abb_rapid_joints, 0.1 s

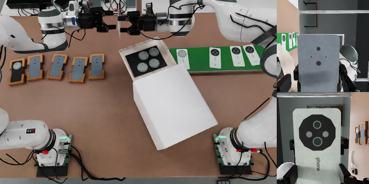R joints 1 33 46 -96 95 135 -43, 518 103 405, -3 100 0, 1 0 -100, 73. L joints 4 12 -21 -118 -96 106 41, 547 129 403, 2 -100 -1, -1 -1 100, 87. Camera -76 3 1047, 35 2 -94, -1 -100 -2
T_ROB_R: MoveAbsJ [1.1,33.1,46.1,-96.4,95.5,135.4,-43.1], vmax, fine, tool0;
T_ROB_R: g_MoveTo 73.1;
T_ROB_L: MoveAbsJ [4.3,12.3,-21.3,-117.8,-96.4,106.1,41.2], vmax, fine, tool0;
T_ROB_L: g_MoveTo 86.7;

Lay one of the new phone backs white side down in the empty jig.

T_ROB_R: MoveAbsJ [1.8,34.6,46.0,-94.9,95.0,136.6,-42.6], vmax, fine, tool0;
T_ROB_R: g_MoveTo 63.4;
T_ROB_L: MoveAbsJ [3.6,14.2,-21.4,-115.9,-96.4,106.7,40.4], vmax, fine, tool0;
T_ROB_L: g_MoveTo 86.2;
